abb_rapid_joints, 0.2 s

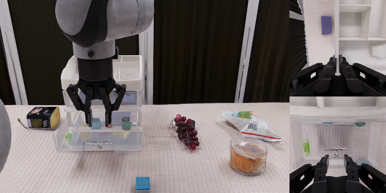R joints 8 10 35 -131 -9 140 5, 389 110 145, 1 1 -100, -2 -100 -1, 32. L joints -4 17 -4 -104 1 120 37, 624 162 235, -1 0 -100, -100 2 1, 5. Camera -180 22 445, 92 -4 -40, -4 -100 0
T_ROB_R: MoveAbsJ [8.0,10.3,35.1,-131.2,-9.2,139.9,5.3], vmax, fine, tool0;
T_ROB_R: g_MoveTo 31.9;
T_ROB_L: MoveAbsJ [-4.3,17.1,-3.7,-103.6,1.2,120.2,37.5], vmax, fine, tool0;
T_ROB_L: g_MoveTo 4.8;

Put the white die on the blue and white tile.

T_ROB_R: MoveAbsJ [8.7,12.9,34.2,-131.1,-11.5,141.2,6.9], vmax, fine, tool0;
T_ROB_L: g_MoveTo 0.2;
